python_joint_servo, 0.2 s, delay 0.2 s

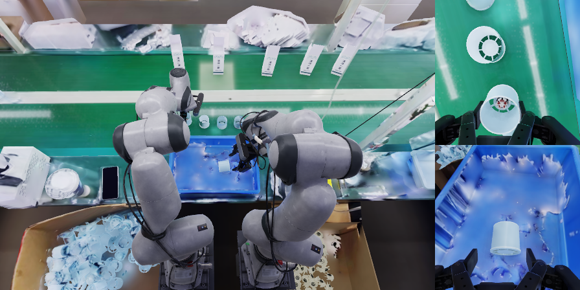R joints -25 13 25 -147 53 139 -147, 389 -51 73, -10 62 -78, 99 16 0, 76. L joints 16 38 -16 -102 15 138 95, 658 187 67, 0 0 -100, -97 24 0, 56. Camera -107 46 1220, 46 -2 -89, -2 -100 1
right.servo_j([-0.437, 0.233, 0.431, -2.570, 0.930, 2.418, -2.574])
right.gripper.move(0.076)
left.servo_j([0.280, 0.663, -0.284, -1.786, 0.268, 2.417, 1.662])
left.gripper.move(0.056)

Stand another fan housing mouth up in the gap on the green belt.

right.servo_j([-0.397, 0.320, 0.448, -2.547, 0.992, 2.499, -2.603])
left.servo_j([0.276, 0.706, -0.279, -1.768, 0.277, 2.432, 1.658])
left.gripper.move(0.016)
